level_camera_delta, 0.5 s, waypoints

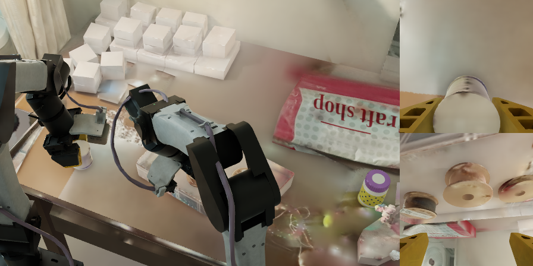R -1 950 731, 41 82 40, -70 0 72, 82. L -266 1016 790, 29 96 -4, -8 -2 -100, 48. Camera 1052, 0 77 64, 100 0 0

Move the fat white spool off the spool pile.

R500555497500499498499 L502500500500500498485
